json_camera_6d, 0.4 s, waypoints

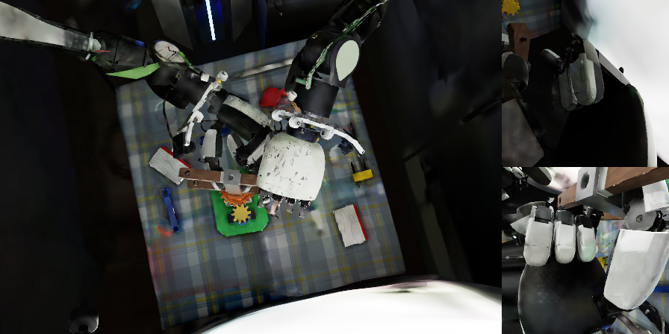R -32 30 960, -7 86 50, -99 -10 4, 25, tips 39 100 71, 40 48 77, 22 77 8, 37 76 -6, 51 75 -20. L 30 20 901, -64 16 75, -6 96 -26, 18, tips 45 -91 67, 42 -45 68, 27 -70 9, 41 -69 -5, 55 -66 -17. Camera 1104, 0 -20 -98
{"right": {"position": [-0.032, 0.030, 0.960], "rotation": [-0.079, 0.494, -0.866, -0.995, -0.097, 0.035], "gripper": 0.025, "thumb": [0.039, 0.100, 0.071], "index": [0.040, 0.048, 0.077], "middle": [0.022, 0.077, 0.008], "ring": [0.037, 0.076, -0.006], "little": [0.051, 0.075, -0.020]}, "left": {"position": [0.030, 0.020, 0.901], "rotation": [0.767, 0.211, 0.606, -0.061, 0.964, -0.258], "gripper": 0.018, "thumb": [0.045, -0.091, 0.067], "index": [0.042, -0.045, 0.068], "middle": [0.027, -0.070, 0.009], "ring": [0.041, -0.069, -0.005], "little": [0.055, -0.066, -0.017]}}

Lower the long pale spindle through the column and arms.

{"right": {"position": [-0.032, 0.030, 0.960], "rotation": [-0.081, 0.494, -0.866, -0.994, -0.099, 0.037], "gripper": 0.034, "thumb": [0.039, 0.102, 0.072], "index": [0.040, 0.048, 0.077], "middle": [0.022, 0.077, 0.008], "ring": [0.037, 0.076, -0.006], "little": [0.051, 0.075, -0.020]}, "left": {"position": [0.039, 0.019, 0.887], "rotation": [0.763, 0.204, 0.614, -0.049, 0.965, -0.259], "gripper": 0.027, "thumb": [0.045, -0.092, 0.067], "index": [0.042, -0.045, 0.068], "middle": [0.027, -0.070, 0.009], "ring": [0.041, -0.069, -0.005], "little": [0.055, -0.066, -0.017]}}
